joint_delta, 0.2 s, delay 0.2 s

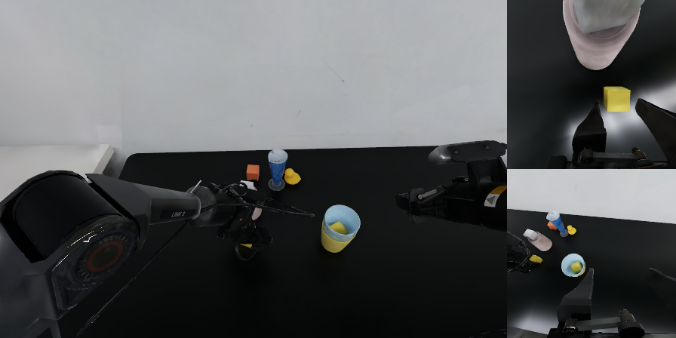R joints 8 60 -36 1 29 -2, 282 -261 237, 63 8 -77, 13 -99 0, 83. L joints -37 117 -60 11 25 -26, 314 72 35, 21 -9 -97, -38 -92 0, 62. Camera 20 33 629, 66 2 -75, -1 -100 -4

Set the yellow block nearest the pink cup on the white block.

L505523491512478484501
